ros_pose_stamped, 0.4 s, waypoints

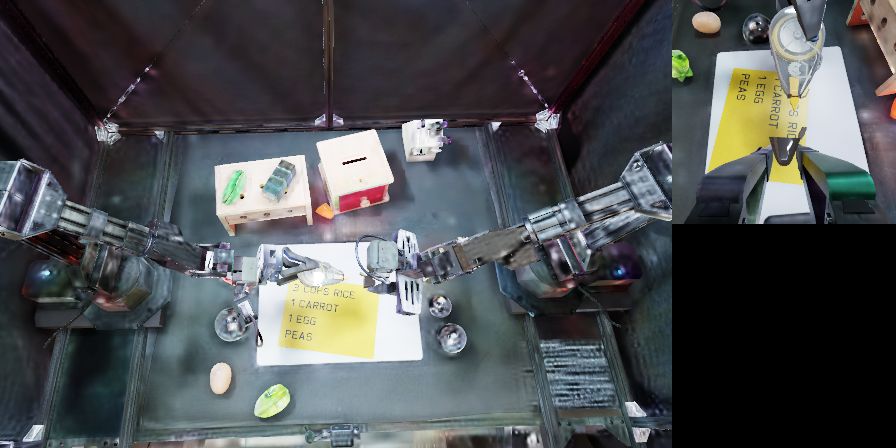R -49 -67 157, 4 63 -78, 100 -6 0, 18. L -19 47 169, -4 -96 -27, -1 -27 96, 14. Camera -274 16 972, 40 -2 -92, -3 -100 1
right_pose: {position: {x: -0.0490, y: -0.0666, z: 0.1568}, orientation: {x: -0.686, y: -0.647, z: -0.243, w: 0.228}}
right_gripper: {position: 0.0179}
left_pose: {position: {x: -0.0194, y: 0.0468, z: 0.1694}, orientation: {x: 0.797, y: -0.013, z: -0.013, w: 0.603}}
left_gripper: {position: 0.0145}

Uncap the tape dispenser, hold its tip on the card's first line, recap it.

right_pose: {position: {x: -0.0472, y: -0.0546, z: 0.1636}, orientation: {x: -0.686, y: -0.644, z: -0.245, w: 0.232}}
right_gripper: {position: 0.0000}
left_pose: {position: {x: -0.0265, y: 0.0430, z: 0.1803}, orientation: {x: 0.772, y: -0.019, z: -0.016, w: 0.635}}
left_gripper: {position: 0.0000}
